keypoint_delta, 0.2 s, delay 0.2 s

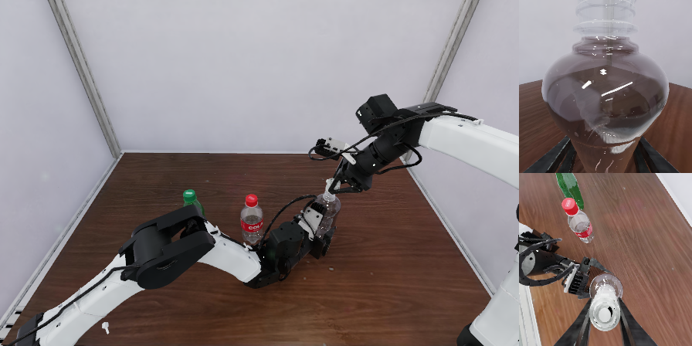R 184 448 495, -52 84 18, 37 3 93, 32. L 178 589 497, 69 9 72, 72 0 -69, 65. Camera 645, 0 64 77, 100 0 0

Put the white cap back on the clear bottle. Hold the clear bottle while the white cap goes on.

R499499494508496543485493483 L500500500471499528530500472
